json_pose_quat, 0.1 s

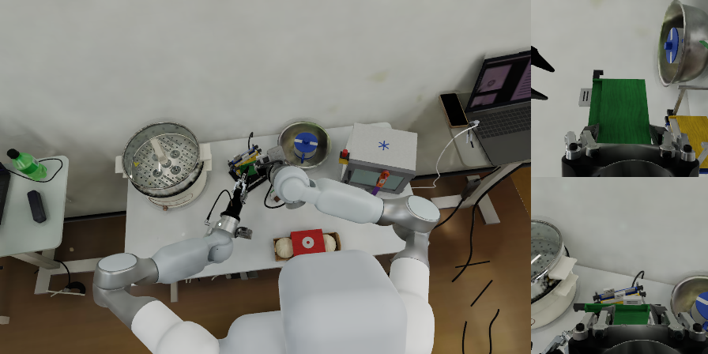R 597 21 330, 68 18 -71, 27 -96 0, 46. L 612 81 220, 91 -42 -1, -1 0 -100, 68. Camera 14 57 1409, 43 -3 -90, -11 -99 -2
{"right": {"position": [0.597, 0.021, 0.330], "rotation": [0.049, -0.916, -0.125, -0.378], "gripper": 0.046}, "left": {"position": [0.612, 0.081, 0.220], "rotation": [0.380, -0.384, 0.596, -0.593], "gripper": 0.068}}

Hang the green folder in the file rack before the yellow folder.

{"right": {"position": [0.601, 0.022, 0.325], "rotation": [0.048, -0.918, -0.122, -0.375], "gripper": 0.045}, "left": {"position": [0.611, 0.079, 0.221], "rotation": [0.380, -0.384, 0.595, -0.595], "gripper": 0.027}}
